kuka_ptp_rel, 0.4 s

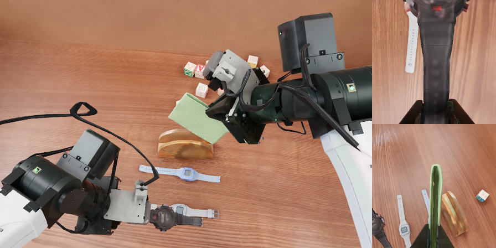R joints 17 94 109 -72 -36 -43, 332 -45 352, 25 69 -68, 94 -34 1, 5. L joints -25 70 55 -64 12 63, 193 122 156, 10 -27 -96, -100 -4 -9, 17. Camera 40 -17 805, 50 3 -87, 10 -99 2

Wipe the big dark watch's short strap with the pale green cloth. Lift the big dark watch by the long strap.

R: PTP_REL {A1 -1.12, A2 -13.30, A3 -15.71, A4 12.73, A5 -4.10, A6 19.05}
R: GRIP(0.0)
L: PTP_REL {A1 1.73, A2 0.85, A3 9.26, A4 -1.98, A5 -0.63, A6 2.52}
L: GRIP(0.0)
